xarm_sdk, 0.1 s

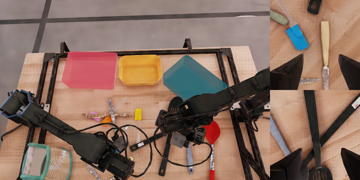R -86 -136 114, 0 16 -99, 40 90 15, 50. L -185 92 106, 5 -16 -99, -73 -67 8, 46. Camera -291 3 902, 45 1 -90, -2 -100 -2
right.set_servo_cartesian([-85.7, -136.3, 114.1, 171.4, -4.0, 156.5])
right.set_gripper_position(531)
left.set_servo_cartesian([-185.2, 91.5, 105.9, 175.6, -8.6, -46.8])
left.set_gripper_position(493)

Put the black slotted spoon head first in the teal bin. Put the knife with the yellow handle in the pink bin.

right.set_servo_cartesian([-95.7, -126.2, 105.1, 179.2, -0.4, 162.1])
right.set_gripper_position(475)
left.set_servo_cartesian([-210.4, 85.9, 94.0, 179.9, -1.1, -44.6])
left.set_gripper_position(463)
